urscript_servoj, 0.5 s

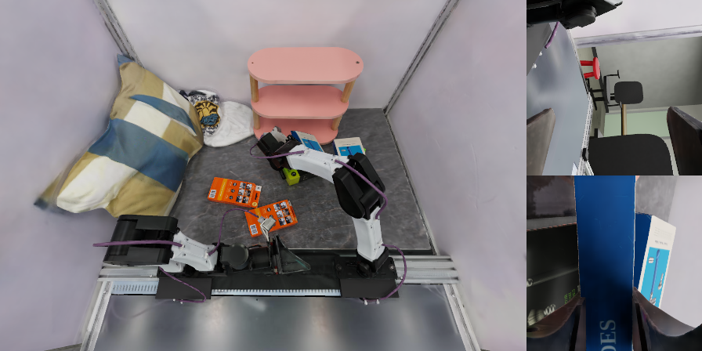R joints 42 120 90 -38 59 -8, 408 -127 123, 72 -49 -49, 21 -52 83, 29. L joints -91 85 14 71 -9 -83, -14 -72 172, 15 -99 -1, -12 -3 99, 84. Camera -113 17 855, 50 3 -87, 1 -100 -3
servoj([0.7406, 2.0969, 1.5651, -0.6594, 1.0262, -0.1313]) # right
rq_move(168) # right
servoj([-1.5842, 1.4890, 0.2401, 1.2325, -0.1618, -1.4412]) # left
rq_move(3) # left

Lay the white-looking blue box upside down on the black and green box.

servoj([0.7548, 2.0945, 1.5675, -0.6858, 1.0100, -0.1113]) # right
rq_move(255) # right
servoj([-1.5832, 1.4905, 0.2412, 1.1975, -0.1522, -1.4514]) # left
rq_move(2) # left
